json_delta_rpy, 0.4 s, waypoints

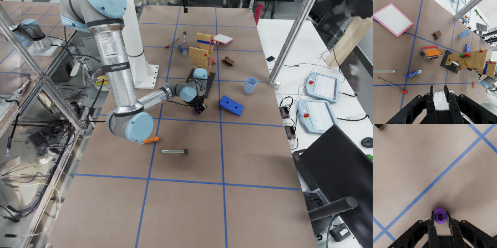R 444 -325 15, 0 0 -100, -72 70 0, 34. L 328 324 346, 9 -44 -89, 17 -88 45, 33. Camera 414 -1141 1008, -3 58 -82, 100 6 0

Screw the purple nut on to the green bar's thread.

{"right": {"position": {"x": -0.4, "y": -0.3, "z": 30.0}, "rotation": {"roll": -0.1, "pitch": 0.0, "yaw": 0.0}, "grip": 0.00}, "left": {"position": {"x": -0.1, "y": 0.1, "z": 0.0}}}
